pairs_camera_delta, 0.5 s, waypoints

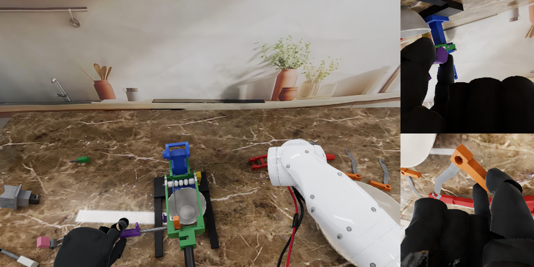R 259 112 662, -19 62 76, -73 43 -53, 8, tips 13 -140 193, 19 -149 181, -25 -133 94, -8 -135 88, 8 -125 80. L -167 222 509, 64 2 77, -11 -99 12, 13, tips -1 138 196, 5 154 185, -23 131 94, -13 128 84, 4 124 76. Camera 625, 0 -69 -73

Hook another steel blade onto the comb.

R: position x=-86 y=-22 z=-94 rotation rx=+10.2 ry=-27.7 rz=+8.3 grip=-8 thumb thumb_x=+0 thumb_y=+0 thumb_z=+0 index index_x=+0 index_y=+0 index_z=+0 little little_x=+0 little_y=+0 little_z=+0 | L: position x=+0 y=+0 z=+0 grip=-13 thumb thumb_x=+0 thumb_y=+0 thumb_z=+0 index index_x=+0 index_y=+0 index_z=+0
